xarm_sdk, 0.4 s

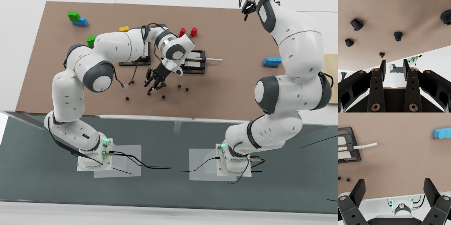R 527 -405 353, -8 -1 -100, -12 -99 2, 88. L 292 98 74, -49 61 -62, -76 -64 -4, 34. Camera -206 -27 1177, 31 0 -95, 4 -100 1
right.set_servo_cartesian([526.8, -405.5, 352.9, 178.8, 4.4, -6.8])
right.set_gripper_position(848)
left.set_servo_cartesian([292.0, 98.4, 74.4, -176.6, 51.3, -47.2])
left.set_gripper_position(333)

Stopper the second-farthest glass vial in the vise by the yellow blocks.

left.set_servo_cartesian([284.8, 97.3, 52.9, -180.2, 54.5, -56.0])
left.set_gripper_position(328)
